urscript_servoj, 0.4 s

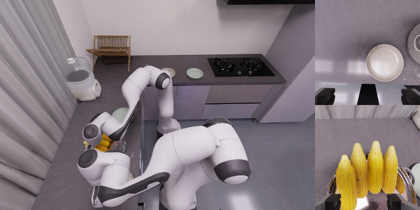R joints 0 6 42 -113 -31 111 117, 470 23 239, 26 -33 -91, -31 -92 24, 55. L joints 1 -39 -1 -158 1 120 45, 333 303 323, 2 2 -100, 1 -100 -2, 78. Camera 95 530 1119, -2 -68 -74, -100 3 0
servoj([0.0082, 0.0962, 0.7363, -1.9635, -0.5373, 1.9398, 2.0368]) # right
rq_move(75) # right
servoj([0.0180, -0.6814, -0.0157, -2.7595, 0.0114, 2.1003, 0.7768]) # left
rq_move(0) # left

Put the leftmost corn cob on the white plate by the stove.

servoj([0.1195, 0.2919, 0.7331, -1.7702, -0.7020, 1.8019, 2.1884]) # right
